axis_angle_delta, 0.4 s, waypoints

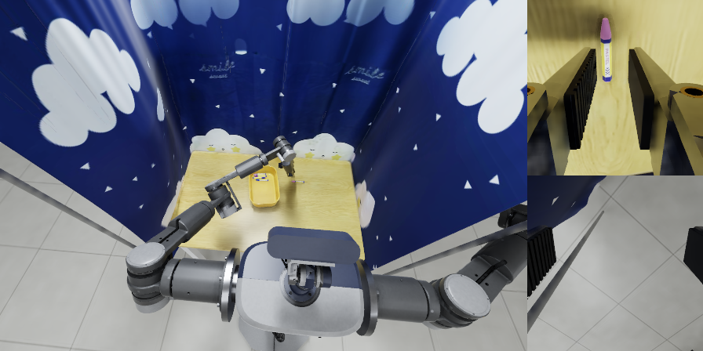R 343 -487 407, -3 2 -100, 65 -76 -4, 74. L 611 -28 102, 16 -26 -95, 99 1 16, 20. Camera -74 75 1154, 53 4 -85, 8 -100 0

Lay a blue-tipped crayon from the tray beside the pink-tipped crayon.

right position: 0.0 0.0 0.0
left position: -0.2 11.4 -0.8; rotation: -0.04 0.97 0.26 7.8; gripper: 2.1
